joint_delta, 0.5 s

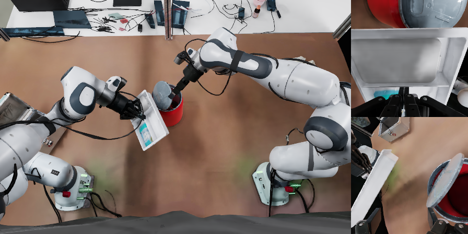R joints -10 0 52 -117 50 118 -40, 318 -8 352, -35 61 -71, 72 -31 -62, 76. L joints -20 -38 -23 -153 -67 120 -20, 218 129 331, -17 -68 -71, 31 -73 61, 3. Camera -181 3 1245, 40 -2 -92, -2 -100 1

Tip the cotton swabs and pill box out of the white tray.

R524366496435689486745501 L500500500500500500500498
